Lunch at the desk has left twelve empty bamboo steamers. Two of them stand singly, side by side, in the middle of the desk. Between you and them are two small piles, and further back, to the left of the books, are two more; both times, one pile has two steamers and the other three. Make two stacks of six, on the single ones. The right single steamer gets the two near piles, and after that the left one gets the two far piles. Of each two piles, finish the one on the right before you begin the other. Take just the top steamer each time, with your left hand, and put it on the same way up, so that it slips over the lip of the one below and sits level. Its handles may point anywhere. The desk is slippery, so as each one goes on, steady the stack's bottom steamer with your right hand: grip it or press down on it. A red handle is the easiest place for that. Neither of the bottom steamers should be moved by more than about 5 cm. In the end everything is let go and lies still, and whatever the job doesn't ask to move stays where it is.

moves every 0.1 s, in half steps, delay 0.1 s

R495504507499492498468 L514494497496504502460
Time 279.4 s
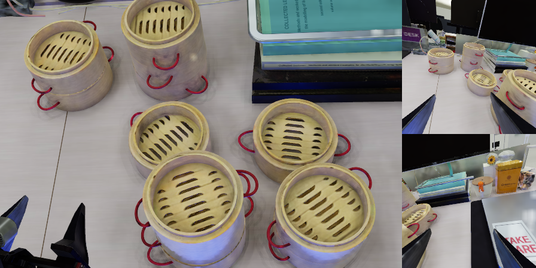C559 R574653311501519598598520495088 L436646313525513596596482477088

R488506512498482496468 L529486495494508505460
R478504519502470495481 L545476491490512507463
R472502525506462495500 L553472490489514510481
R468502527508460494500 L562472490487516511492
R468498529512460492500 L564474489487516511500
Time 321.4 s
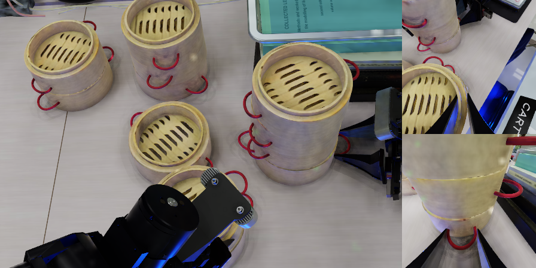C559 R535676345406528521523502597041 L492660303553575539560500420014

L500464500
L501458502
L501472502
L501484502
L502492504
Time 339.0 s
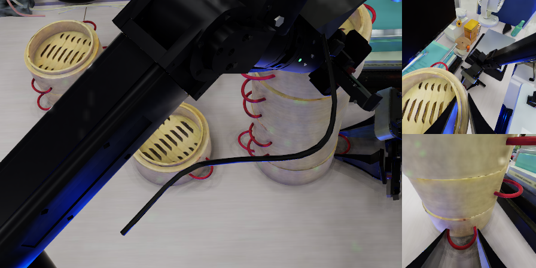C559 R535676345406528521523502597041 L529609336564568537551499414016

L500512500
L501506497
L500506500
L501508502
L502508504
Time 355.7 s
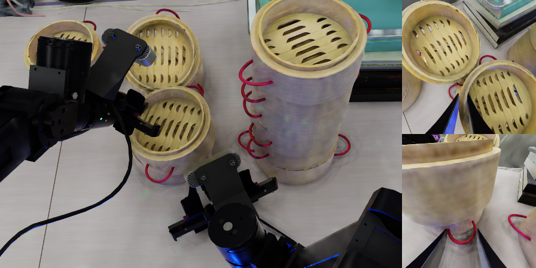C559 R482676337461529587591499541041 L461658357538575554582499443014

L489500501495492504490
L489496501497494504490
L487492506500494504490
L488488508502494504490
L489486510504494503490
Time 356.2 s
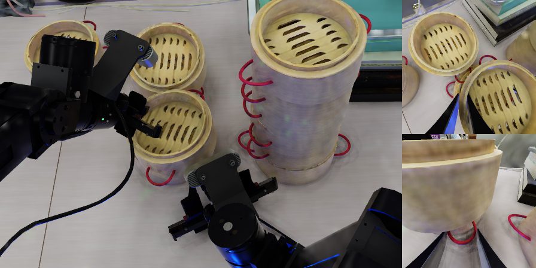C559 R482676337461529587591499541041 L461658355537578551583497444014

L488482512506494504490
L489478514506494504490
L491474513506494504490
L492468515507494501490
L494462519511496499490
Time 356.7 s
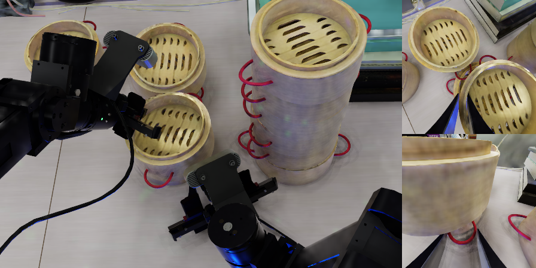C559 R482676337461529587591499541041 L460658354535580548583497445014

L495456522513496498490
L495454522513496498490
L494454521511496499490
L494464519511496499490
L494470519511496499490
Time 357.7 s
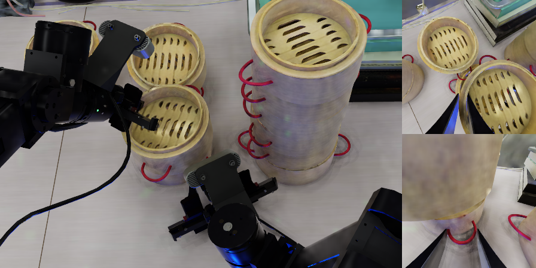C559 R482676337461529587591499541041 L460653355535579550584498445014

L499486512506498499490
L498494505
L499496503
hold
hold
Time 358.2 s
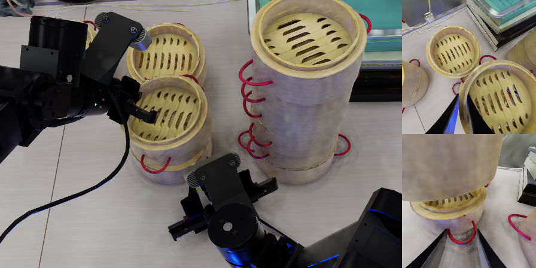C559 R482676337461529587591499541041 L460650357535577553584499446014

hold
L506510499
L512518501
L517518503
L520516504
L512512510
L503508514
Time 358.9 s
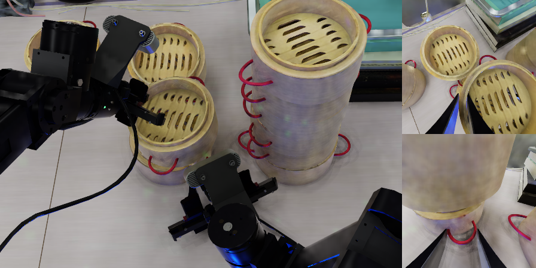C559 R482676337461529587591499541041 L462653357534577553584499446014

L498504523
L498500528
L496500529
L494502529
L493502528
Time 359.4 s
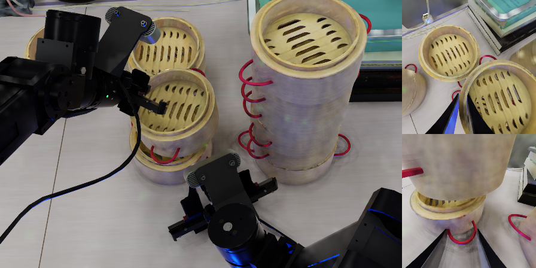C559 R482676337461529587591499541041 L462653362535577553585499447014

L494502525
L496502520
L497502517
L497504508
L499502503
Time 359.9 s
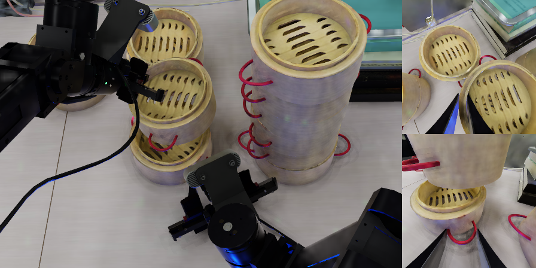C559 R482676337461529587591499541041 L461653367534577553585499447014

L487504486
L475504472
L475502472
L486498476
L489500478
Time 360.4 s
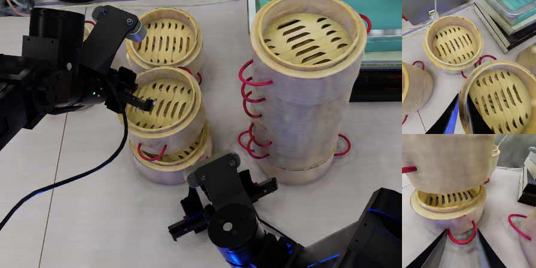C559 R482676337461529587591499541041 L457654363533578553585499448014

L490500480
L493500486
L497500490
L505500488
L512498488
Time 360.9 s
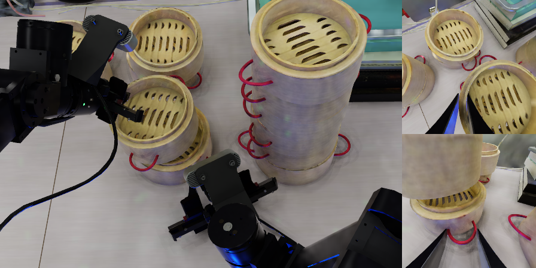C559 R482676337461529587591499541041 L454654360533578553585499448014

L511498490
L511500495
L512502497
L510500497
L506500499
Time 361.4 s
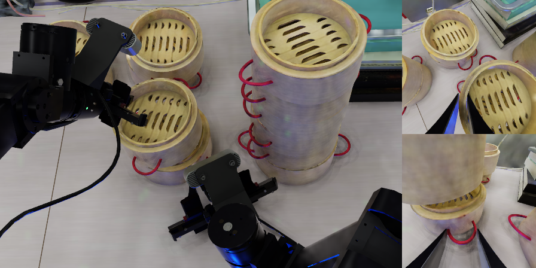C559 R482676337461529587591499541041 L456654358534578553585499447014

hold
hold
L504506500501502506490
L509512500501502511490
L507518501502500508490
L505522502
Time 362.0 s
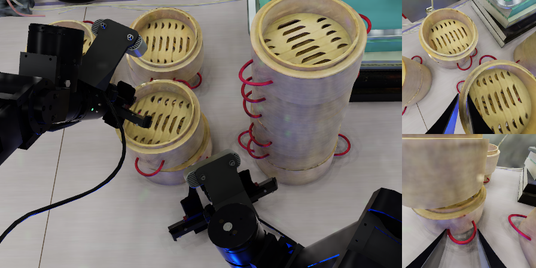C559 R482676337461529587591499541041 L457655358532578554585502447014

L501520502
L502518504
L504518505
L504520505
L503518501
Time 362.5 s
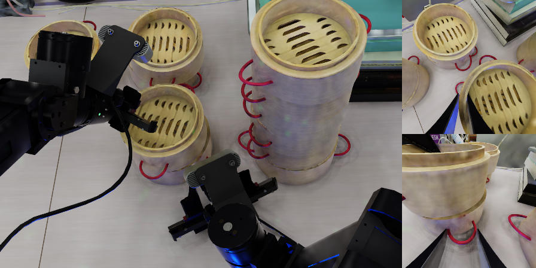C559 R482676337461529587591499541041 L458658359531578554584504447014

L502514499
L502508499
L500506500
L500506500
L500506500
L500506500
L500506500
L500506500
L500506500
L499504498
L499504498
hold
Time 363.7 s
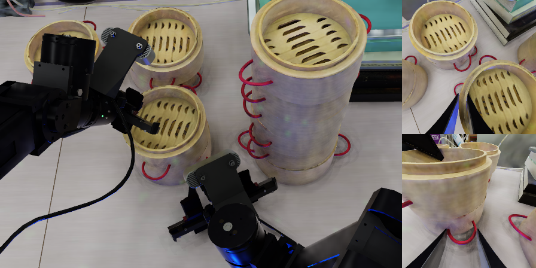C559 R482676337460529587591499542041 L458659359531578554584503447014

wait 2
L499498498498500501523
L499496498498502501523
L499490498500502500518
L503480501
L500464496
L496448493
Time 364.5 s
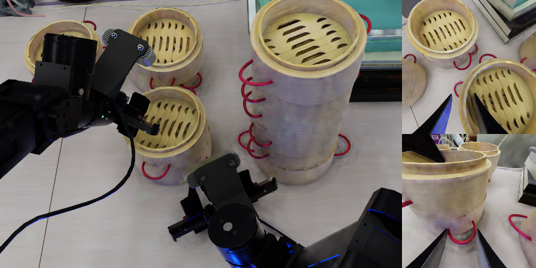C559 R482676337460529587591499542041 L458660358530579553584504446035

L491440482
L488442475
L488452490501498497500
L489462510502494499500
L492474533504488498500
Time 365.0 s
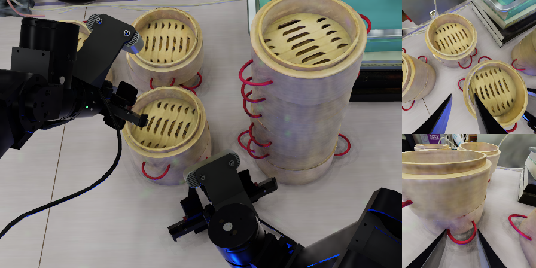C559 R482676337460529587591499542041 L455649356530578555585505447035

L490484547504484500500
L490490561504482500500
L492490571506480499500
L492492575509478500500
L494494570507480501500
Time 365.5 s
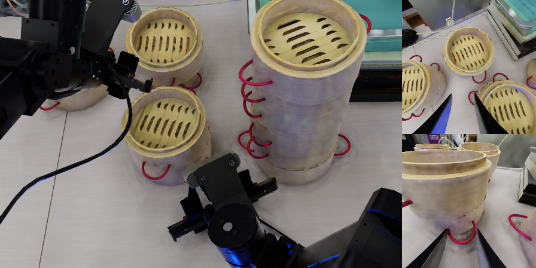C559 R482676337460529587591499542041 L454648368522578559590507457035

L497492548506486499500
L499492538505490497500
L500490536506490499500
L500490536506490499500
L499490530504492500500
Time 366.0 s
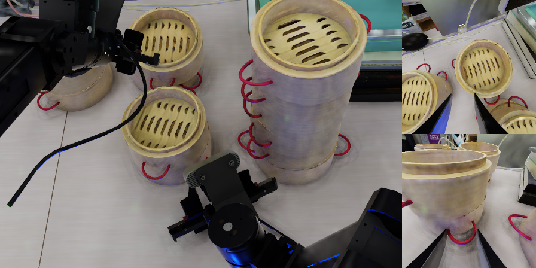C559 R482676337460529587591499542041 L453650380515576563594509467035

L501488520504496498500
L498488514504496498500
L500490513
L499492516502494499500
L498490519503494501500
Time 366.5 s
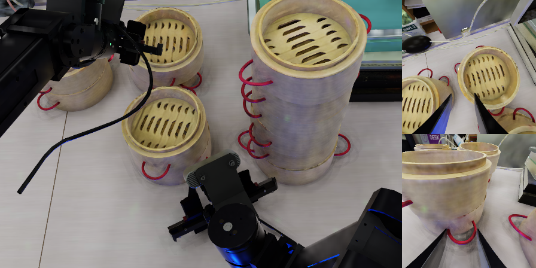C559 R482676337460529587591499542041 L453650385512575565595510471035

L499490516503494501500
L498490510
L498490505
L499488503
L498490501
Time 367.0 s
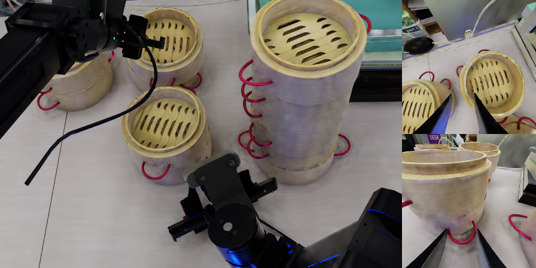C559 R482676337460529587591499542041 L453651388509575565596511473035

L498490501
L500488500
L500490500
L500494500
L498494501
L500494500
L500494500
L500496500
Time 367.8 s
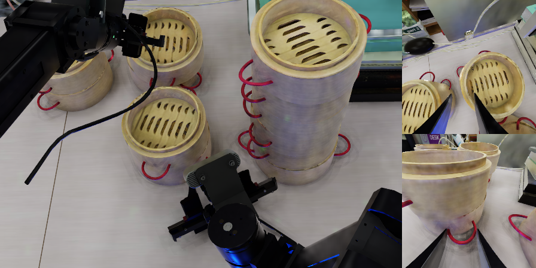C559 R482676337460529587591499542041 L453650388509575566596511474035

hold
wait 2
L501510511
L502518521
L503538534
L505550538
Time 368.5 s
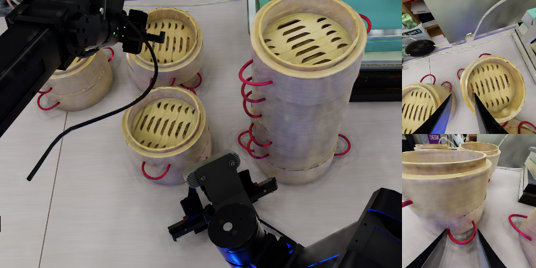C559 R482676337460529587591499542041 L453651390509574566596511474035

L505536529
L503522521
L503518521
L503518514502502499494
L503514505499502498494
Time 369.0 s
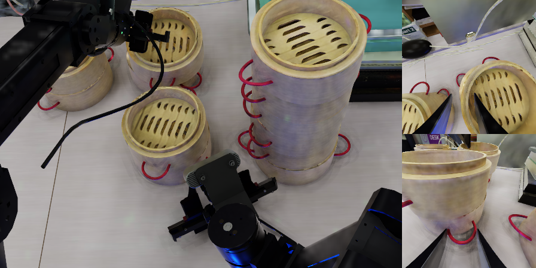C559 R482676337460529587591499542041 L454656395509574566596511475035

L502508504
L503508501
L503508501
L503508501
L503508501500500500469
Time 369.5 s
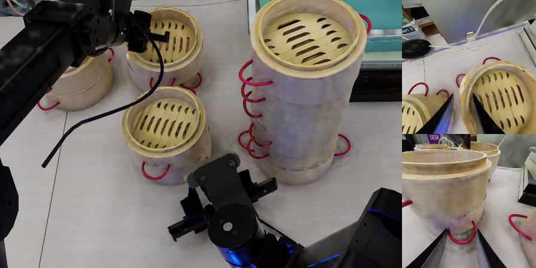C559 R482676337460529587591499542041 L454658396509574566596510475030

L501504502500500500469
L500502500501500502483
L500502500501500502486
L500502500500500500486
L500502500500500500486
L500490500
L500478500
L496472502494500496490
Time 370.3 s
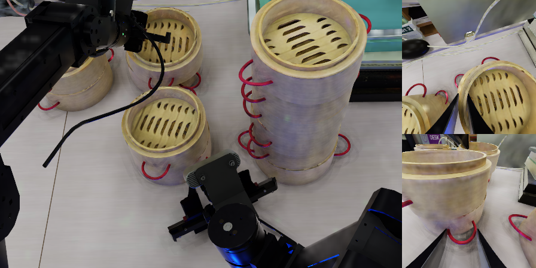C559 R482676337460529587591499542041 L454658396510575566596510474014

L495468504488500490490
L495472503484500486490
L496478500481500485490
L500488496487500491490
L503494492493500495490
